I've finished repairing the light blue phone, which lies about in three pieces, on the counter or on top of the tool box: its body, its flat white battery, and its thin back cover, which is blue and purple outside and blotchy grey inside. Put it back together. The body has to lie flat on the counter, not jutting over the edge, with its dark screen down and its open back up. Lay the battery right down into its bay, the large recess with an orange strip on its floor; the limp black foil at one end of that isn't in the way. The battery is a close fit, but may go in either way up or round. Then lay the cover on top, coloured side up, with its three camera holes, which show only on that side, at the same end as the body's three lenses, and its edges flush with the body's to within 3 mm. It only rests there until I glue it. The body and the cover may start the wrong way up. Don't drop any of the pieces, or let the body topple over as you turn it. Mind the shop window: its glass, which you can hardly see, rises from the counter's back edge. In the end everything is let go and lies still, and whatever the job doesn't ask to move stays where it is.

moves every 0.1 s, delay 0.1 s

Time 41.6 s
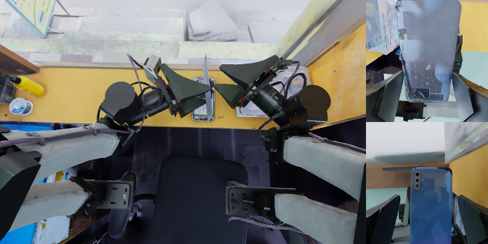C578 R518607303430507571500600490086 L514606290588504547504400502073

hold
hold
hold
hold
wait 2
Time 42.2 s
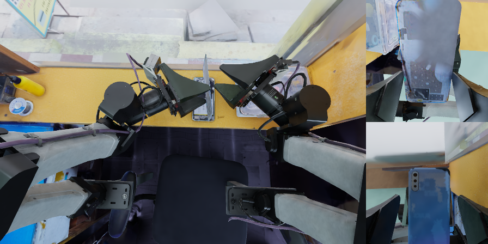C578 R518607303430507571500600490086 L514605290588503547503400501073

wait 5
R497500498500499500500
R494500497500498500500
R490500495500496500500
R487500494500495500500
R487500494500495500500
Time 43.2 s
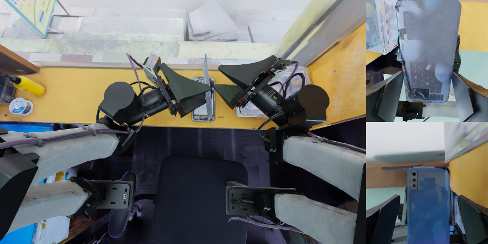C578 R517608302429508570500599490086 L514605290588503547503400501073

R488500494500496500500
R490500495500497500500
R490500495500497500500
R490500495500496500500
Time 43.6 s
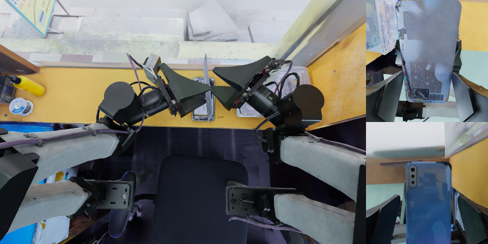C578 R514608301427508568501599490086 L514605290588503547503400501073

R491500495500497500500
R494500496
R496500498
R497500498
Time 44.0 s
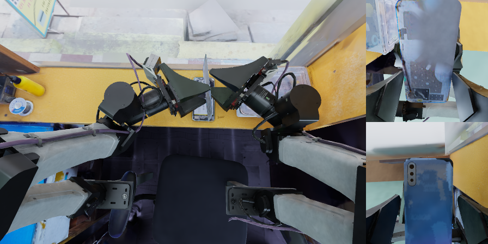C578 R512608300425508566501599490086 L514605290588503547503400501073

R497500498
R497500498
R498500498
hold
hold
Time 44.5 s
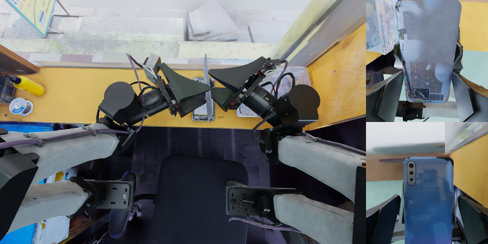C578 R512608300425508565501599490086 L514605290588503547503400501073

hold
R499500499500500500460
R500500499500500500460
R500500499500500500460
R500500499500500500460
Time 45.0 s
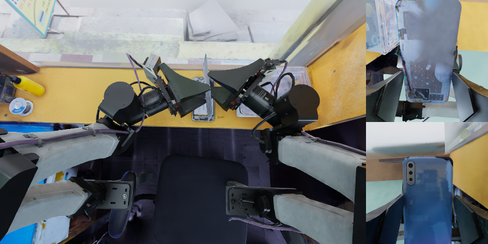C578 R511608300425508565501599490073 L514605290588503547503400501073

R500500499500500500460
hold
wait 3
L501501499500501501515
L501501497500502500515
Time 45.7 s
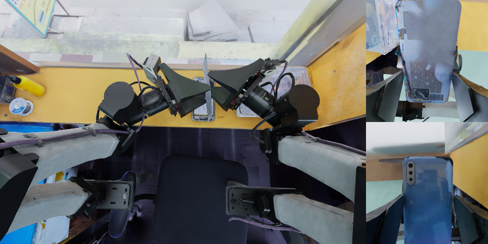C578 R511608300425508565501599489073 L514605290588503547503400501073

R501502499 L497504496498502502513
R502503500499500499490 L492506496498503502500
R507512504496504497490 L481511498496501505500
R512520508493507495490 L470516501494498507500
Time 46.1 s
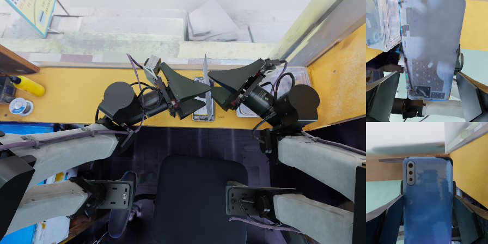C578 R511608300425508565501599489073 L513606289589505545504400503086

R516529511492512488490 L456508511496491510500
R518534513493516482490 L449500517500487511500
R515534511496516475490 L444482524506483512500
R511534509497515470490 L442474527509481513500
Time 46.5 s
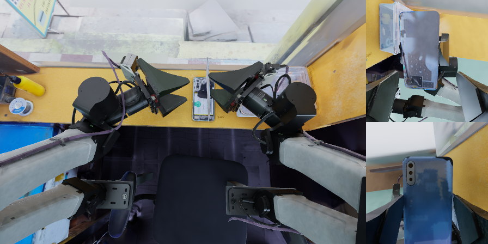C578 R514614301432520570509598481073 L499604294582511556509401506086

R504532505498511466490 L442465529512480514500
R503529505500509464490 L442454535515478513500
R505523509501507463490 L448451534516480512500
R506519511502506463490 L453454531515482512500
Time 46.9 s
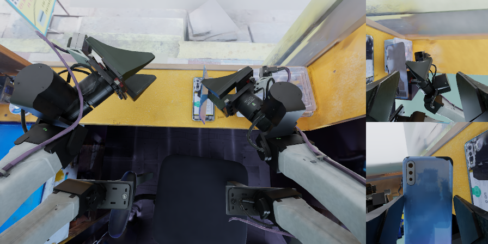C578 R513623301445538574535591479073 L481590303567508574518402494086

R507516512503504463490 L465466524511486510500
R507514510503503464490 L474474518508489508500
R508512510503501464490 L485485512505493505500
R507510511503500464490 L490491509504495504500
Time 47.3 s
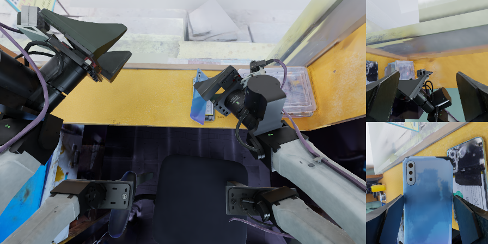C578 R512629302460552575563576481073 L471580309557504582526404487086

R507509511503500464490 L493492507504497503500
R507512511502499464490 L494491507504497503500
R507515510501499463490 L494491507504497503500
R508514510500498463490 L495491507504497503500
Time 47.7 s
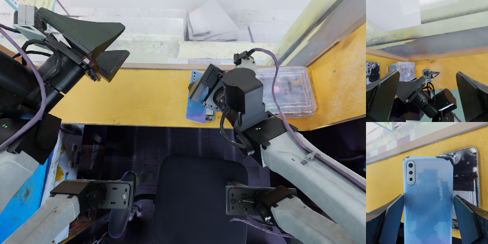C578 R512630303474560576583554486073 L470580310556505583527405487086

R505512510501497465490 L495491506504497502500
R504510510501496466490 L496495505502498501500
R501513509501495470490 L498499503
R499514508500494473490 L499500502
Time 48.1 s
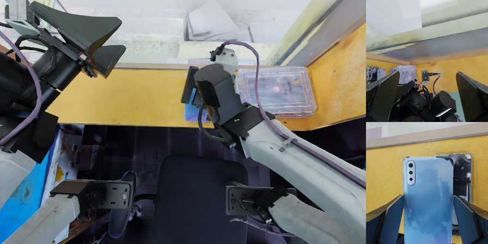C578 R511633305487565575596527493073 L469577311554503584529406485086

R499518507498495478490
R500519506497496481490
R503517505498498486490
R506515504498499489490
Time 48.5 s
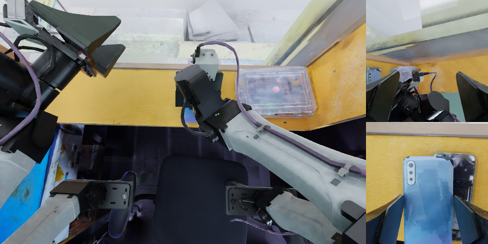C578 R509638305494569572600509500073 L469577311554503584529406485086

R506508505499501492490
R506505505500501494490
R505502506500501495490
R504501506501501495490
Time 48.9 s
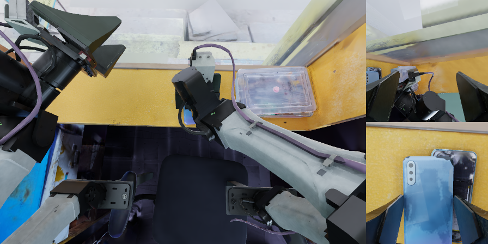C578 R510641304496570571600505500073 L469578311554503584529406485086

R504501506501501495490
R504501506501501495490
R503501505500501496490
R503501503
R502501501
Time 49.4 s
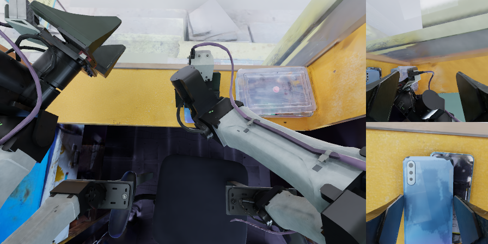C578 R510641306499570572600502500073 L469578311554503584529406485086

R502501500
hold
hold
hold
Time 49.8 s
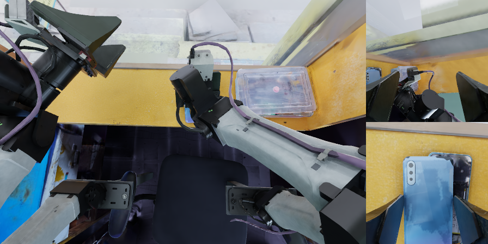C578 R511641306500570571600500500073 L469578311554503584529406485086

hold
R504501502
R508502504500502500490
R514504507500504500490
R517505508499506500490
R517505507499506500490
R514504506500505501490
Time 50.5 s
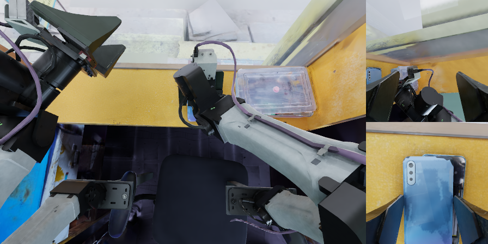C578 R514642307503571571600499496073 L469578311554503584529406485086

R512503505500504501490
R512503505500504501490
R509503503500503501490
R506504502
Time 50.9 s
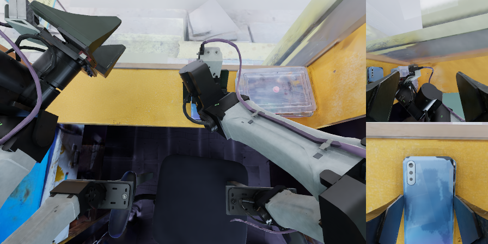C578 R517642308506571570600499493073 L469578311554503584529406485086

R504504501499502501490
R504507500
R504508500498502500490
R503507500
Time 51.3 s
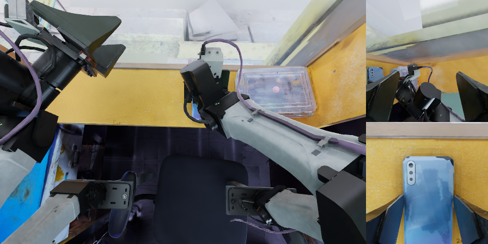C578 R518644308507572570600498492073 L469578311554503584529406485086

R503506500
R503503501
R503501501
R503501501
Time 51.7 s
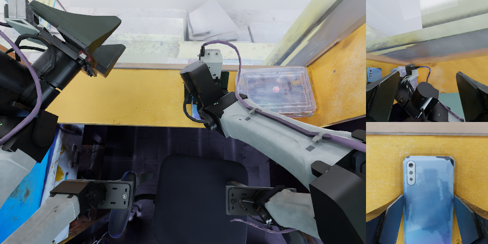C578 R519645308507572569600497492073 L469578311554503584529406485086

R503501501
R503501501
R502501501
hold
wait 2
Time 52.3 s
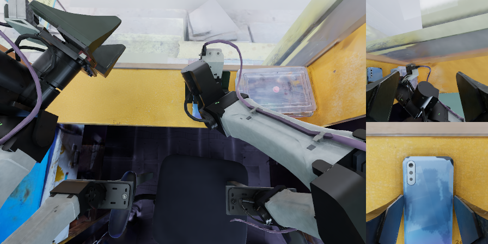C578 R519645308508572569600498491073 L469578311554503584529406485086

R500501499500500501514
R500501499500500500514
R500501499500499500513
R500502499
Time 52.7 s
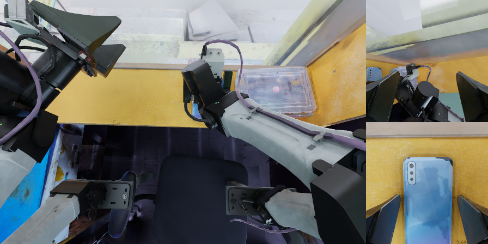C578 R519645309508572569600498490086 L469578311554503584529406485086

R500502498
hold
hold
R499497500
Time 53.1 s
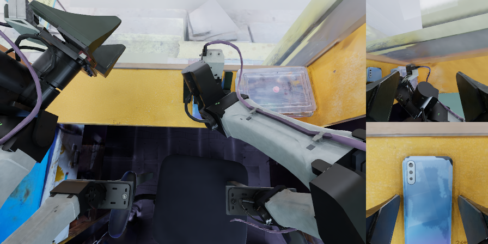C578 R519645308508572569600498490086 L469578311554503584529406485086

R499493500501499501500
R497480502505500503500
R496466504508500505500
R495451506512499508500
R494442508514499509500
R495452505512499508500
R497465504509500506500
